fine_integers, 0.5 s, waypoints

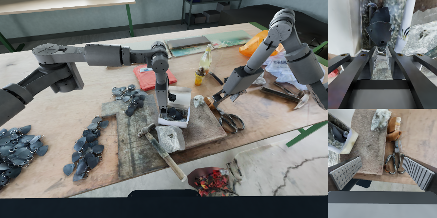R 482 -265 154, 16 7 -98, 38 -93 0, 81. L 490 -4 85, 6 -6 -100, -100 4 -6, 19. Base. Head 0 50. Camera 61 0 621, 64 0 -77, -1 -100 0
48241,-26541,15392,-30359,-5910,-2715,8060,49037,-431,8451,-21657,22647,-1330,1860,0,0,0,1,8737

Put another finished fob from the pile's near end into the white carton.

48223,-26567,15396,-30393,-5780,-2835,8060,49010,-434,7752,-21752,22576,-1140,1462,0,2,7,-1,8722
